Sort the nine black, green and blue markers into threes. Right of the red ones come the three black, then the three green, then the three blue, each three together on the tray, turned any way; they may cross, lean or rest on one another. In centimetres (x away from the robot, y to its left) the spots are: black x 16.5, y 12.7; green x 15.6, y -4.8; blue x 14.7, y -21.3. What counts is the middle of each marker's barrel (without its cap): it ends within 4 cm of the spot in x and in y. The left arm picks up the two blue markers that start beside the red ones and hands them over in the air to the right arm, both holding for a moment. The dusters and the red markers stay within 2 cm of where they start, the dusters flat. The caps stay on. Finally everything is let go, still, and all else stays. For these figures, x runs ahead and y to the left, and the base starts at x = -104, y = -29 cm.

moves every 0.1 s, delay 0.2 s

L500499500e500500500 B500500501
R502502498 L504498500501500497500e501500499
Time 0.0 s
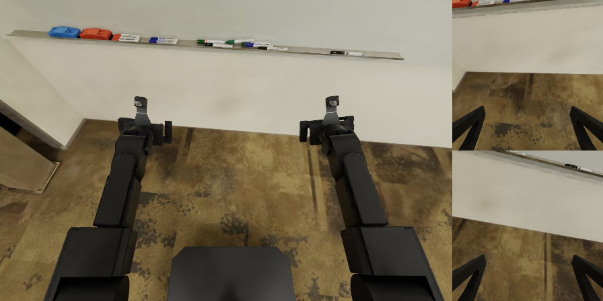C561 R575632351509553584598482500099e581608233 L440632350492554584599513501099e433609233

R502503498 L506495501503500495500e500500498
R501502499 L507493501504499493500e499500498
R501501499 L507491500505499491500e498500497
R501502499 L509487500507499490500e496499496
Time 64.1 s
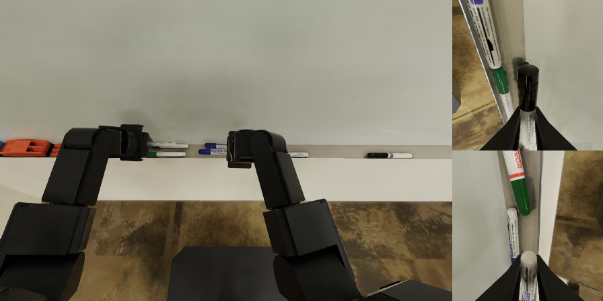C560 R506641331487590541499541409017e548605248 L433638336519584551502448585016e413594241

R501506502e499499504 L461508491499498499500e486493489
R502504501 L461506494500498499500
R499503500 L472506493
R497502500 L477507492499498501500
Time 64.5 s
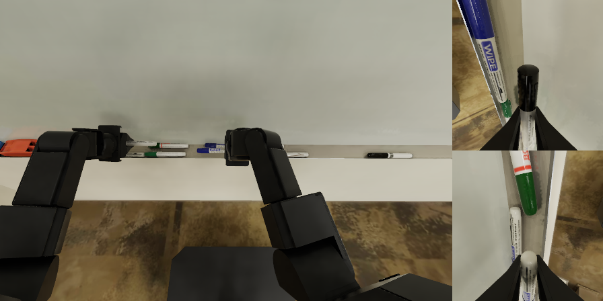C560 R505643333488590541500541409017e548604251 L419638336519582554501445584016e406591239

R498502500 L482506494
L481507492499498499500
L479506492
L485506493
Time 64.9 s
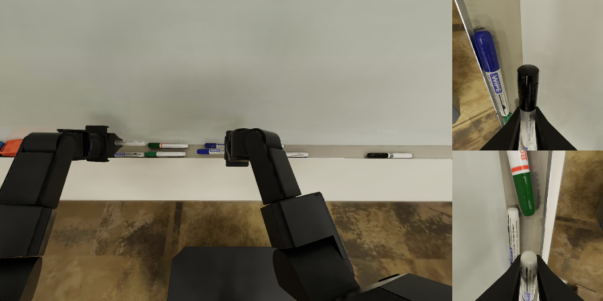C560 R505644332488591540501541409017e547604251 L411639336518582554501445583016e402588238

L491508496
L495509498
L497509501
L497507503
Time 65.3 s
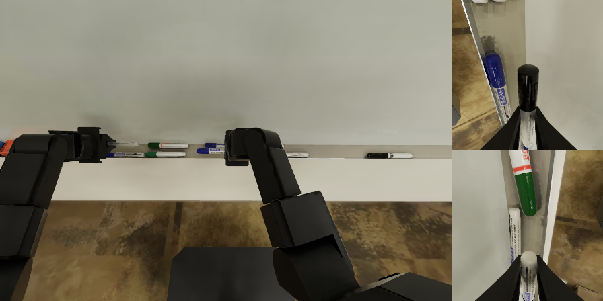C560 R505644333488591540501541409017e547604251 L407640336518582554499445584016e400586238

L498506505
L499504506
L500503503
hold
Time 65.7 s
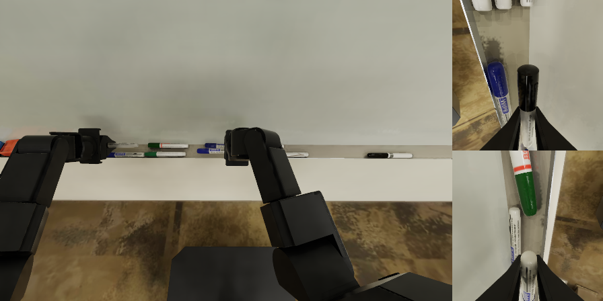C560 R505644333488591540501541409017e547604251 L406643337518582554499446584016e400586239

hold
L502500501
hold
R500510504 L496509504501500501500
R499520508500501499490 L491518507
R502523506499500497490 L493522505
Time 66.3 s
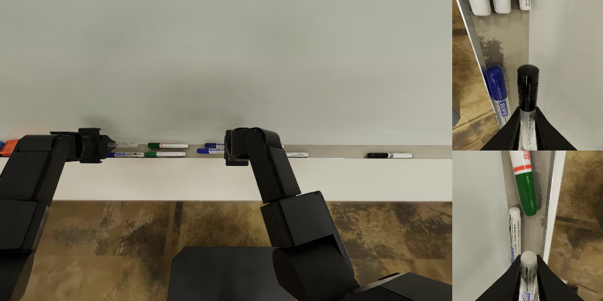C560 R504644334487590541499541409017e547604252 L405643338517582555500444583016e400586241

R505522502498500497490 L496520504
R507516501e500500501 L501513504
R509512502e501500501 L504510502
R505507501 L503506500
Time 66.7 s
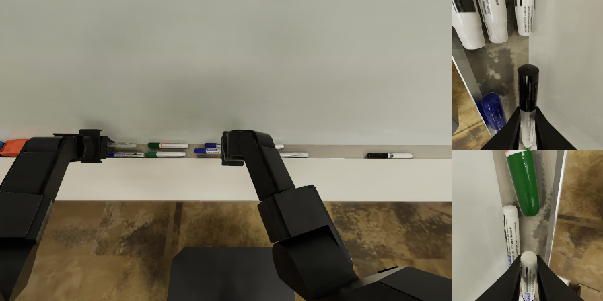C560 R503651336488591540500541409017e547603254 L402649341516582555500445583016e400585243

R504504501 L503504500
R504503500500500499514 L503502501500500500514
R504503499500500499507 L504502501500500499508
R504503499500500499505 L504502500500500499505
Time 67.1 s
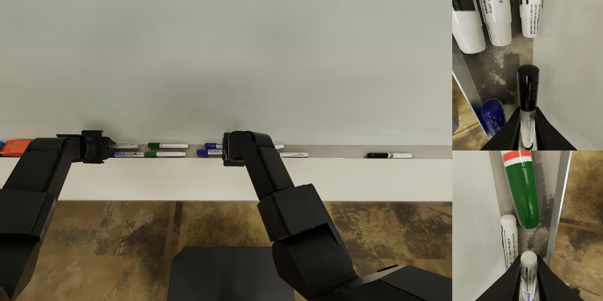C560 R503652336488591540500541409018e547603255 L402650341516583554500445584019e401585245

R505503499 L503502500
R504503499 L503501500
R504502499
R504497496 L500495497
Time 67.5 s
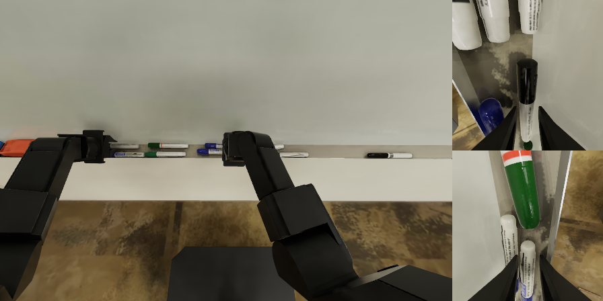C560 R503652336488591540500541409024e547603255 L403651341516582554499445583024e401586245

R503496496e502501496 L500495497e498500495
R502489497 L500490495
R502482496503499502500 L501485490498500500500
R502476496506499505500 L502480486495500500500
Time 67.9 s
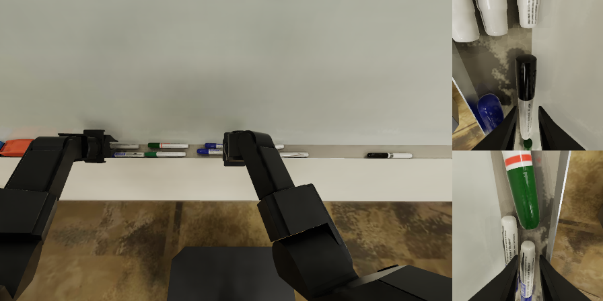C560 R504651336490591540501540408024e548603254 L404650341517583554500445584024e401586245

R506469496510498506519 L506483481494501501476
R510464494511497506519 L507485476493500501476
R512466494511497505513e512506478 L510493474493500500490
R512468496510498505500e509505481 L510497479495501501500
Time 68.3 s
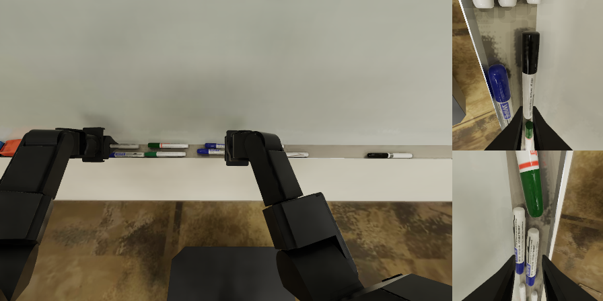C560 R506642333483587547501548412040e550605249 L408644334517588545499455589000e400586243

R511485503506500503496 L506506492
R512501512504501501500 L502514500
R510507509 L498518500
R505507502 L500518498
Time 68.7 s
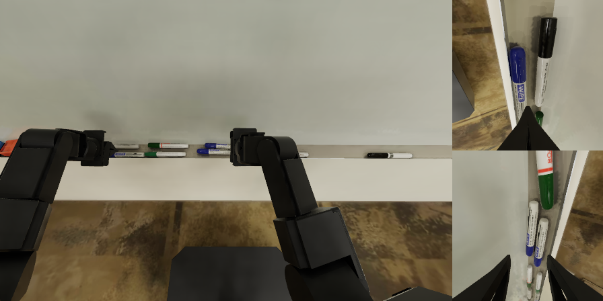C560 R508635333477581554500555417040e553606245 L409643331516589542500457590000e400586241

R501499502 L500510502
R501498502 L499506503
R500498502 L499504504
R500498502 L500502504
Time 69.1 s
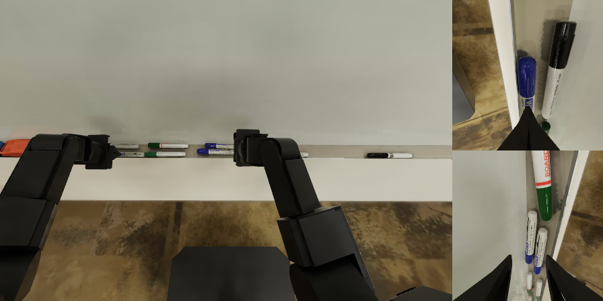C560 R510637334478581554500555416038e555606245 L409649331516590541500458591000e401587242

R501498502 L500502504
L500503504
Re495500499 L500499503
Re495500499 L500496500
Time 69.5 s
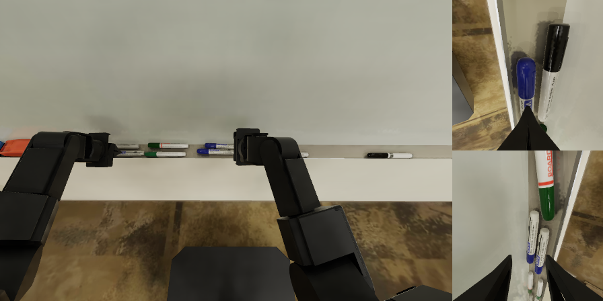C560 R510637334478581554500555417038e555606245 L409649334516590541500458591000e401586244

L500490499
R496498499 L500485499
R496499499 L499479500502500500530
R496499499 L499477497502499499530
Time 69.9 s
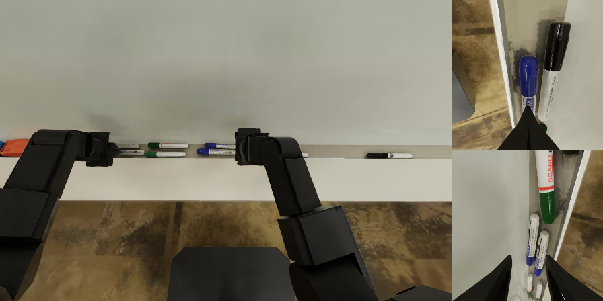C560 R511637335479581554501556417038e555606245 L410648333516591539500460592000e401586244

R498499499 L498484490502499500523
L496492485
L496500479
L495500486
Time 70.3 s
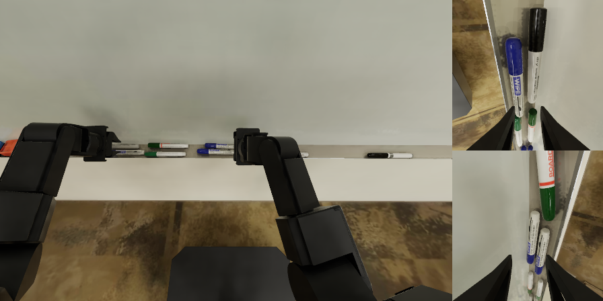C560 R510637335478581554500555417038e555606245 L412641332517589542499458591029e401586242

L495500496500499500496
L494502500
L494504502
L494506503
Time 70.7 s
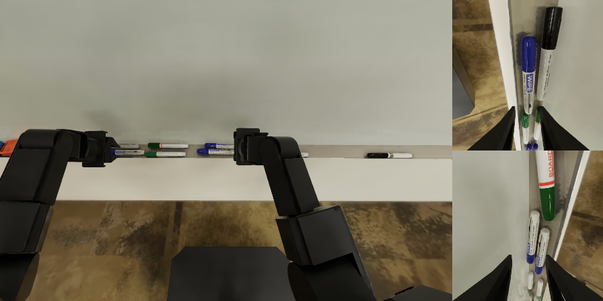C560 R510637335478581554500555417038e554606245 L412642330517589541499458591025e401587240

L494504505
L496503504
L496502501
L497501500
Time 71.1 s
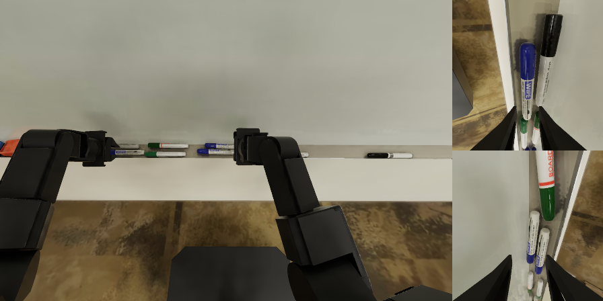C560 R510637335478581554500555417038e554606245 L410644331517589541498458591025e401587241

L497500500
L497499500
L497499500
L497499500
L498499500
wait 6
L498507505
L498516508
L499520506
